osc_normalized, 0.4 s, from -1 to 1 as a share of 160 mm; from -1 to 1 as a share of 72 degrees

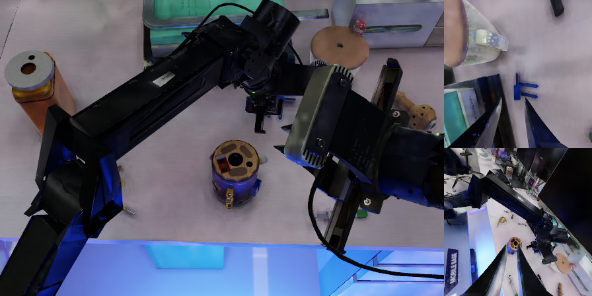R 212 -61 315, 48 74 -48, 88 -37 31, 17. L 466 -84 50, 38 -33 -86, -89 12 -44, 32. Camera 6 3 682, 48 1 -88, 0 -100 -1

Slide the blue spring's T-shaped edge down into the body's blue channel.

[0.000, 0.000, 0.000, 0.000, 0.000, 0.000, 0.63, 0.026, -0.025, -0.075, -0.003, -0.006, -0.004, 0.29]
